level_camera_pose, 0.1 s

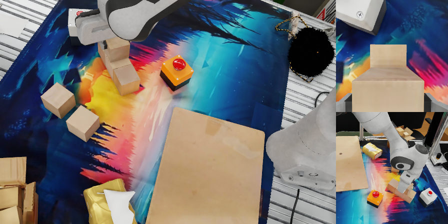R -37 630 550, 1 100 -2, 89 0 46, 58. Camera 737, 15 87 47, 98 -17 0
R491657388501600498589500546058

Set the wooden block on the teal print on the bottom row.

R490657388501600497589500546017
